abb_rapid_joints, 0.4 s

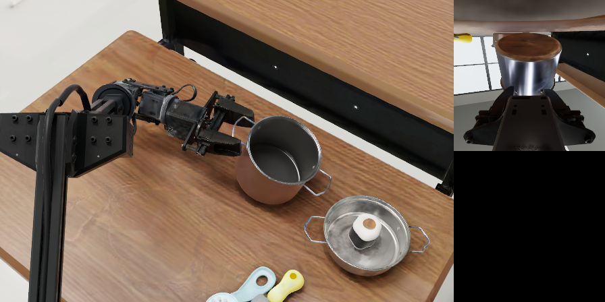R joints 36 58 -23 -77 108 -50, 396 103 79, 24 -97 1, 97 24 1, 37. Camera 24 -156 613, 50 37 -78, 60 -80 0
MoveAbsJ [35.9,57.7,-23.1,-76.7,107.8,-50.2], vmax, fine, tool0;
g_MoveTo 37.2;

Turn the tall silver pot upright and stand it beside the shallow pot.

MoveAbsJ [36.9,60.1,-23.9,-75.4,106.3,-49.1], vmax, fine, tool0;
g_MoveTo 19.8;
